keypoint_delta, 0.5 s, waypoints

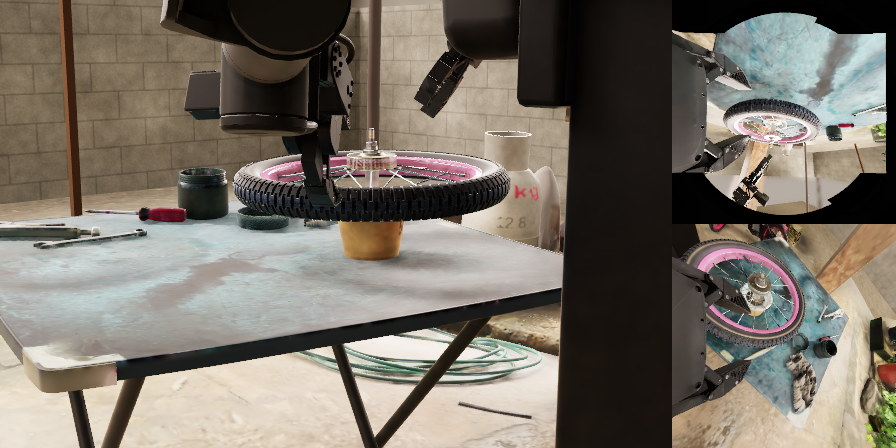R 140 100 1506, -58 81 -10, 20 26 95, 88. L -1 134 1088, 18 50 85, 11 -87 49, 87. Camera 296, 0 19 98, 100 0 0

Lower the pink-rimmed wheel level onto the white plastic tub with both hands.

R505491500502501502501500493 L497490492502498501502505496
